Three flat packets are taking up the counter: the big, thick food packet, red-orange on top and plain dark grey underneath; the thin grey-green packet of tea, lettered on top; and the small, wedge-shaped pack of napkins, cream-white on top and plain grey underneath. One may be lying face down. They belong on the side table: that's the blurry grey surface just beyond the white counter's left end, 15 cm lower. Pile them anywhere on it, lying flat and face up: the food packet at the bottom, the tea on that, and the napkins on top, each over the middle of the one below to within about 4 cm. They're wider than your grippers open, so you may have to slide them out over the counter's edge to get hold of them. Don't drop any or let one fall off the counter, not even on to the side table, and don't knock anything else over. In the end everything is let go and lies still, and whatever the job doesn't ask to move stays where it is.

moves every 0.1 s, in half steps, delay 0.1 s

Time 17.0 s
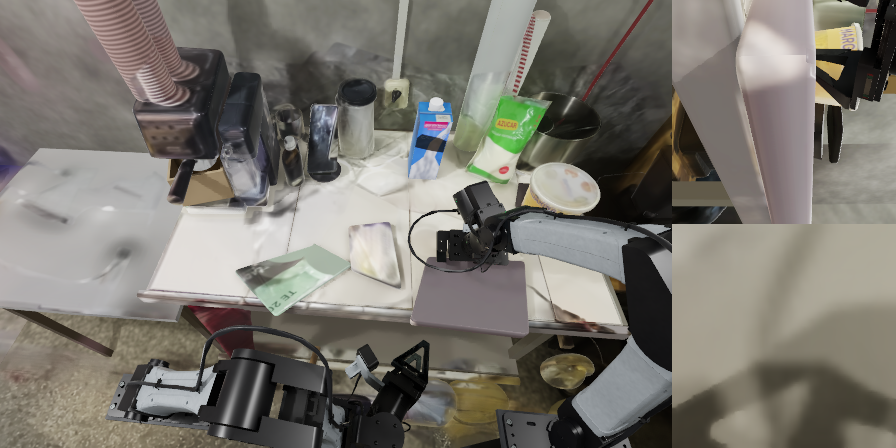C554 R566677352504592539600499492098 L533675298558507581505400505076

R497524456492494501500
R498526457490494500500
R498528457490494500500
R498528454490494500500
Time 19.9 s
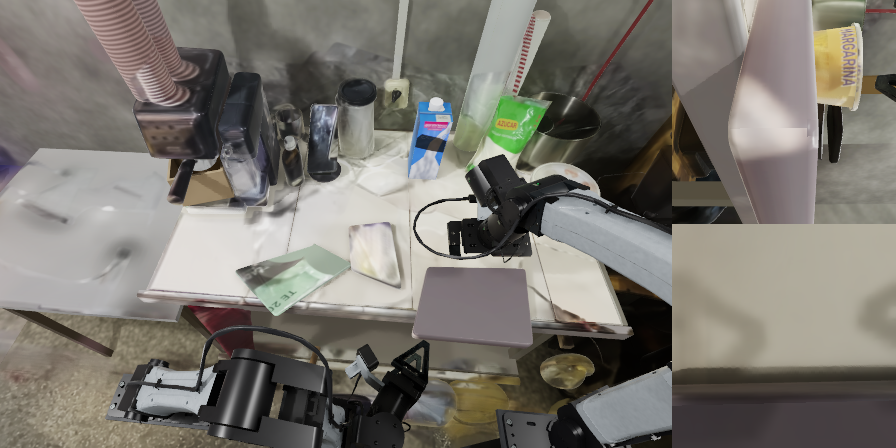C554 R566655342504595531600497496098 L534675298558507581505400505076

R495396479519502504500 L539500510500476500500
R496396478521504505500 L533500519500474497500
R498396474522504503500 L529500525498472496500
R498398474522504503500 L526500528500474497500
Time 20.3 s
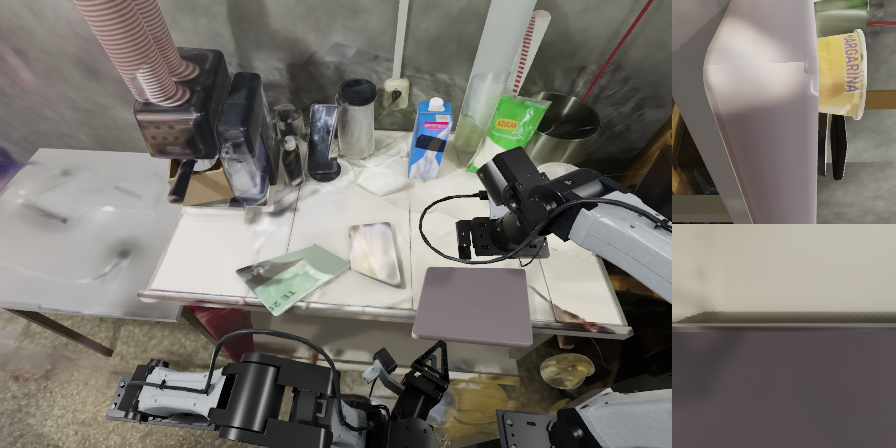C554 R566643334503594533600497498098 L542675298551507586507400505076

R500398473522506503500 L521498537499478494500
R501400471520506502500 L514500549499482494500
R501404474519506504500 L510504556500484497500
R501422491519506504500 L505506545500488500500
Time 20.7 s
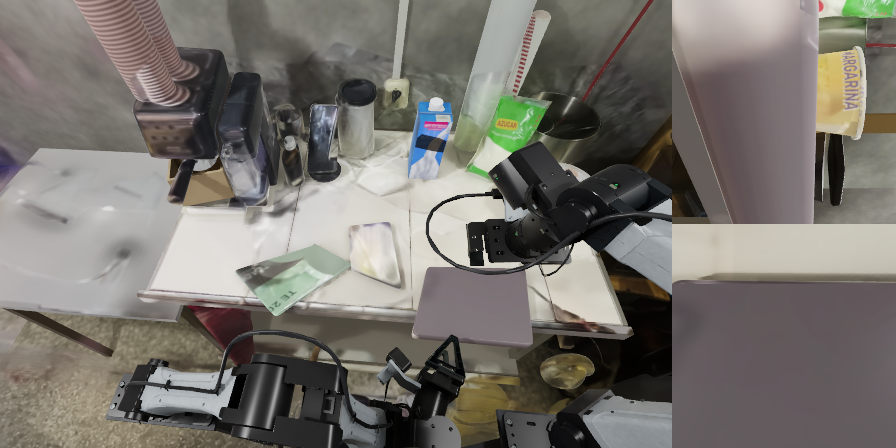C554 R565632325503593537600497499098 L547675301545507589504400505076

R502432494519506504500 L504504537500492500500
R503440492515506503500 L504504532
R503438492515506503500 L506504533
R502440497517506504500 L504504532
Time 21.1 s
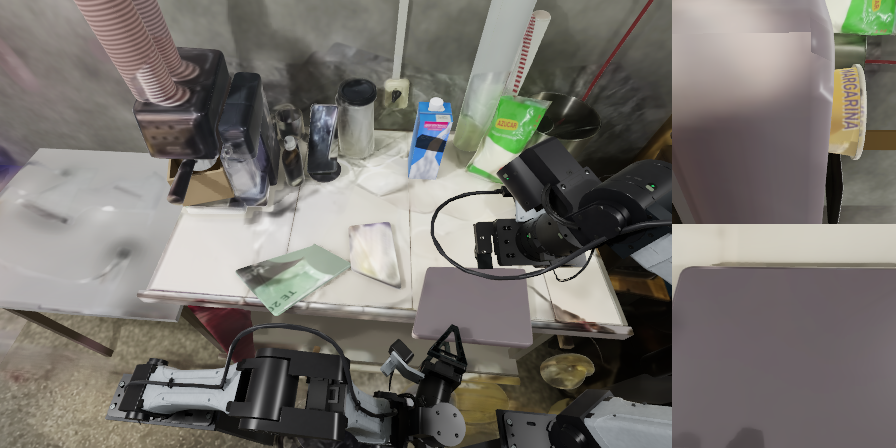C554 R565625321504592539600497498098 L548675305542506591503400506076

R501446498517506504500 L505504528
R503452500515504503500 L506504523
R504454501515504503500 L505504521
R504454501515504503500 L505506521
